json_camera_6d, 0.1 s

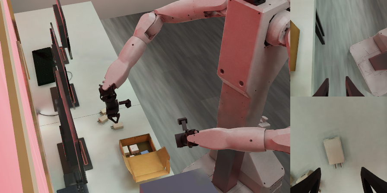R -164 120 2106, 18 73 66, 9 65 -75, 58. L 184 220 1920, -16 15 97, 97 -17 19, 23. Base. Head -44 60. Camera 1548, 0 -76 -65
{"right": {"position": [-0.164, 0.120, 2.106], "rotation": [0.980, -0.193, -0.047, 0.092, 0.651, -0.753], "gripper": 0.058}, "left": {"position": [0.184, 0.220, 1.920], "rotation": [-0.194, -0.973, 0.121, 0.967, -0.170, 0.188], "gripper": 0.023}, "base": [0.000, 0.000, 0.000], "head": [-0.765, 1.040]}

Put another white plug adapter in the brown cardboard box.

{"right": {"position": [-0.165, 0.120, 2.109], "rotation": [0.978, -0.208, -0.029, 0.115, 0.645, -0.755], "gripper": 0.059}, "left": {"position": [0.184, 0.221, 1.920], "rotation": [-0.194, -0.973, 0.122, 0.968, -0.170, 0.187], "gripper": 0.024}, "base": [0.000, 0.000, 0.000], "head": [-0.765, 1.040]}
